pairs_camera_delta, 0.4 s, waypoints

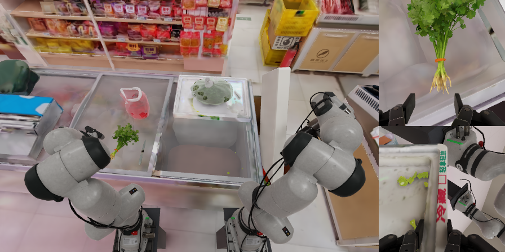R 479 134 1006, -73 62 29, -21 19 -96, 37. L -545 154 1204, 13 34 93, 87 42 -28, 61. Camera 1255, -1 -55 -83

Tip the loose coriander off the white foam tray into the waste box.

R: position x=-68 y=-17 z=-39 rotation rx=-0.7 ry=+8.1 rz=-8.0 grip=-37 | L: position x=+0 y=+0 z=+0 rotation rx=+0.0 ry=+0.1 rz=+0.0 grip=+1
